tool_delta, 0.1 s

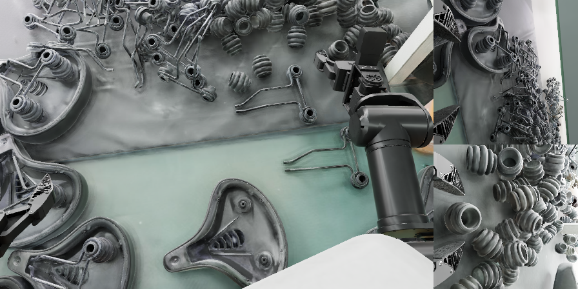R 305 872 540, 3 59 81, 100 3 -5, 72. L -333 654 175, 8 56 82, 99 2 -11, 92. Camera 908, 0 95 32, 100 0 0

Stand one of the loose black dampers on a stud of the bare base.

R502500503500500500459
